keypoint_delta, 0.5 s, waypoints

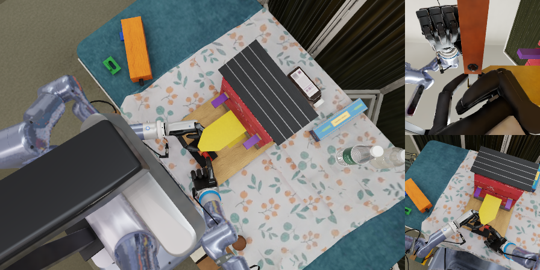R 18 1003 82, 23 0 97, 0 100 0, 15, tips -36 76 127, -36 115 133, -33 84 80, -50 84 71, -68 90 65. L -3 972 109, 54 -44 -72, 80 0 60, 13, tips 45 73 127, 49 111 133, 39 83 80, 54 85 69, 70 91 59. Camera 1108, 0 99 16, 100 0 0

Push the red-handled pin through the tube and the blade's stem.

R498500502500483500501517500t500495502i500503501 L501501501520498515477498484t501492502i501506502
